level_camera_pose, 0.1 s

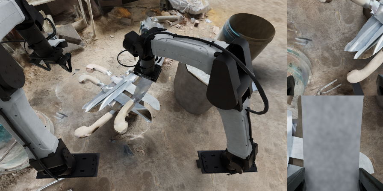R 37 510 386, 8 97 22, 91 2 -41, 59. L -351 459 385, 6 100 -6, 99 -7 -12, 97. Camera 820, 3 87 49, 100 -3 0
R509627347508597522591502459059 L412615346506600494599493488097

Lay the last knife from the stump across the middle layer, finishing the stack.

R507630345517595525588497452018 L412615346506600494599493488098
